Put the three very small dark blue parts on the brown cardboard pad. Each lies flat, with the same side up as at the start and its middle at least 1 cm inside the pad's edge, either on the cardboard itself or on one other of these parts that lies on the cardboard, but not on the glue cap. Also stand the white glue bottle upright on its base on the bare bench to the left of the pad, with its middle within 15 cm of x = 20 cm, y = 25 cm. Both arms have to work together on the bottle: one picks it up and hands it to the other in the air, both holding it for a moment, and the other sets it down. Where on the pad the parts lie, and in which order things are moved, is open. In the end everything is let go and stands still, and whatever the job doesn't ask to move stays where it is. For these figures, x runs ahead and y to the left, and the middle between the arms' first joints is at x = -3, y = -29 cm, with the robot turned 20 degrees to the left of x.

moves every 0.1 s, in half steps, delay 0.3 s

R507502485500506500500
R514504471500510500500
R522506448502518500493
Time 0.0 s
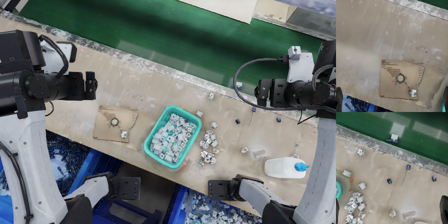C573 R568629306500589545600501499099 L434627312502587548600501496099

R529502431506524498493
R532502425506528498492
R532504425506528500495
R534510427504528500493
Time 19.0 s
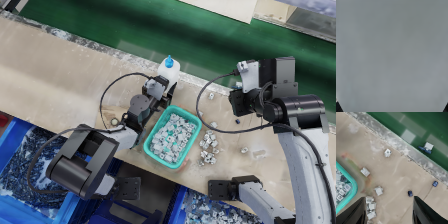C573 R548644307489588546596498526046 L493670337548515586587501451061

R514546479494486504496 L412488523504476498490
R514546479496486504500 L411490521502476498490
R514548479496486504500 L411492519502476500490
R512546477496486504500 L411490519504476500490
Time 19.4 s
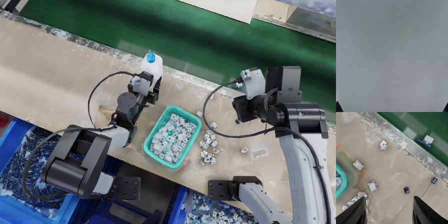C573 R553650305488589545596498529044 L479670342536515592593501463061

R512546479496486504500 L411492517502476500490
R512546479496486504500 L411492517502476500490
R512546479496486504500 L411496517502476500490
R512544479496486504500 L411496517502476500490
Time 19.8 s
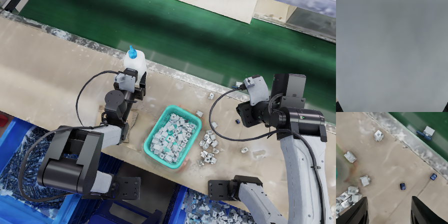C573 R557657303487589543595498532042 L464670346523514596597501477061

R512544479496486504500 L411496517502478500490
R512546479498486504500 L411500519500478500490
R512546479498486504500 L411502519500478500490
R510546479496486506500 L414500523502478500490
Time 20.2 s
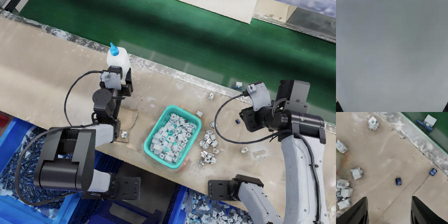C573 R562664301487590541594498535042 L449669348509513599600501491061

R511546481498486506500 L414498523502478500490
R509550483496488506500 L412496523502478500490
R505556484495488506500 L409494521502478500490
R501558486495488506500 L407496522502476500490
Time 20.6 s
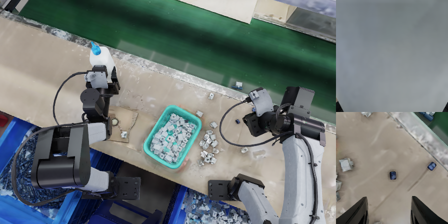C573 R567670299486591540592497538042 L434670349496514599600501504061

R497558490495490508495 L407500520502476500490
R493560493495490508495 L407504518500476500490
R490560497495492508500 L407514518500478500490
R486560497495494508500 L407520518502478500490
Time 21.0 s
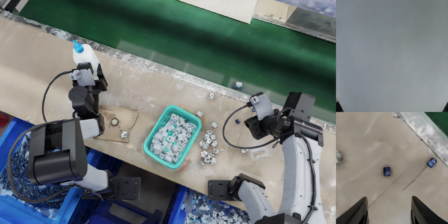C573 R570677298486591539591496542040 L420670351484513598599501516061

R484554497495496510500 L417540517502482500490
R480550496495496510500 L431550516500486500490
R479538492495496510500 L453544514498490498490
R479530490495498510500 L465540513500494498490
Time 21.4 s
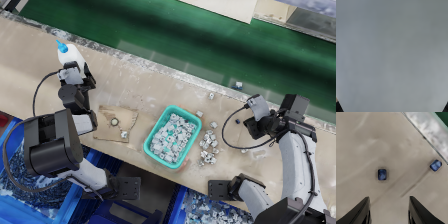C573 R571685300486591539590496543038 L406673352472512595596501528061

R477524492495498508500 L471530512
R477522494495496508500 L471534512
R479522492495498510500 L475536508
R481522489495500510500 L481526510500498498490
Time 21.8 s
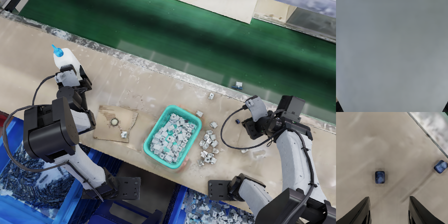C573 R571688300486591539590496544038 L401680353469512594595501532061

R481520488495500510500 L485520511
R481518488495500510500 L487516511
R481516488495498508500 L487520509
R481516489495498508500 L487522507
